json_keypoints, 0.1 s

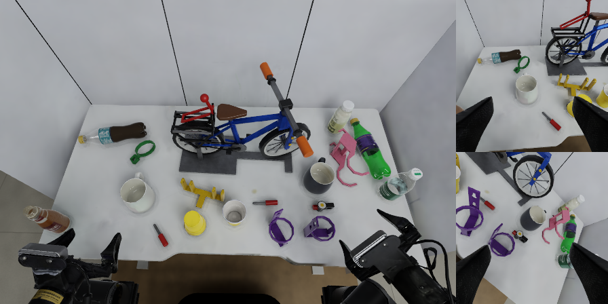R 139 -295 258, 78 17 -61, 53 -70 48, 100. L 108 297 270, 87 -7 -48, -7 -100 1, 100. Camera 1 -6 850, 49 2 -87, 3 -100 -1
{"right": {"points": [46.3, -315.4, 331.2, 107.6, -253.6, 229.2, 171.1, -337.0, 287.2]}, "left": {"points": [3.6, 305.1, 328.4, 104.2, 237.4, 271.0, 112.5, 356.9, 269.6]}}

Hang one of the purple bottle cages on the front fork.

{"right": {"points": [61.3, -304.1, 335.3, 115.3, -251.5, 224.4, 188.7, -314.8, 294.8]}}
